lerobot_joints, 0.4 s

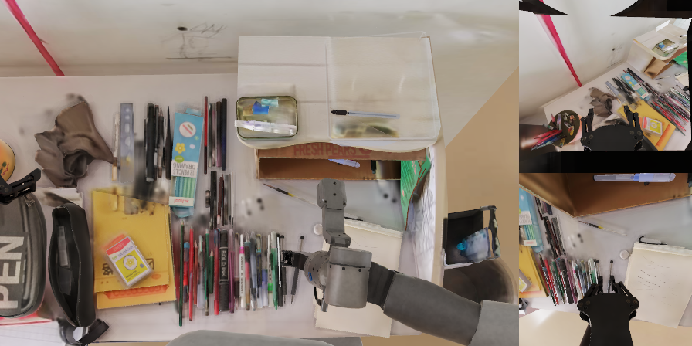R joints 36 37 -83 -109 115 14 -62, 291 -32 28, 23 24 -94, 6 -97 -24, 17. L joints 30 31 -45 -111 -14 37 -60, 356 425 207, 73 -35 -58, -40 -92 4, 72. Camera 117 15 1159, 27 3 -96, 12 -99 0
{"right_j1.pos": 35.6, "right_j2.pos": 36.9, "right_j3.pos": -82.6, "right_j4.pos": -108.9, "right_j5.pos": 114.9, "right_j6.pos": 13.8, "right_j7.pos": -61.9, "right_grip.pos": 24, "left_j1.pos": 30.1, "left_j2.pos": 30.7, "left_j3.pos": -44.7, "left_j4.pos": -111.2, "left_j5.pos": -13.5, "left_j6.pos": 37.3, "left_j7.pos": -60.4, "left_grip.pos": 100}

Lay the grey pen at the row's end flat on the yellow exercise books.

{"right_j1.pos": 39.6, "right_j2.pos": 27.0, "right_j3.pos": -87.6, "right_j4.pos": -105.5, "right_j5.pos": 117.0, "right_j6.pos": 6.3, "right_j7.pos": -79.6, "right_grip.pos": 26, "left_j1.pos": 30.1, "left_j2.pos": 30.7, "left_j3.pos": -44.7, "left_j4.pos": -111.2, "left_j5.pos": -13.5, "left_j6.pos": 37.3, "left_j7.pos": -60.4, "left_grip.pos": 100}
